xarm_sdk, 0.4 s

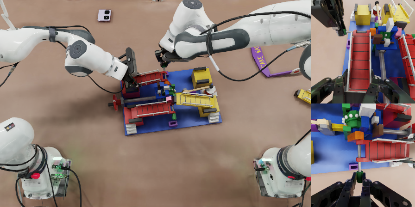R 455 -15 122, -10 25 -96, -14 95 26, 17. L 369 107 112, 9 -52 -85, -99 -16 -1, 52. Camera -94 15 1027, 35 1 -94, 1 -100 -1
right.set_servo_cartesian([455.3, -14.9, 121.8, 164.6, -3.6, -170.4])
right.set_gripper_position(168)
left.set_servo_cartesian([368.9, 107.2, 112.5, -179.5, -32.0, -81.3])
left.set_gripper_position(519)

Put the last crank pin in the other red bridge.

right.set_servo_cartesian([449.0, -17.8, 123.9, 164.8, -3.6, -170.3])
right.set_gripper_position(4)
left.set_servo_cartesian([368.9, 106.0, 113.1, -179.5, -32.1, -81.4])
left.set_gripper_position(118)
